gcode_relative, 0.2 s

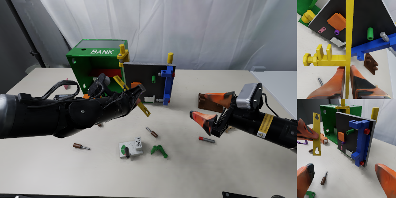R 256 -175 191, 67 70 -24, 72 -70 -3, 99. L 300 33 165, 73 -43 -54, 10 -71 70, 6. Camera -14 -12 481, 72 0 -70, 0 -100 0

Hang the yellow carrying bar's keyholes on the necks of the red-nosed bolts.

T1 G91 G1 X0.0 Y0.0 Z0.0 A0.0 B0.0 C0.0 S99.2
T2 G91 G1 X12.1 Y-7.6 Z-8.9 A6.2 B-5.0 C0.3 S0.0
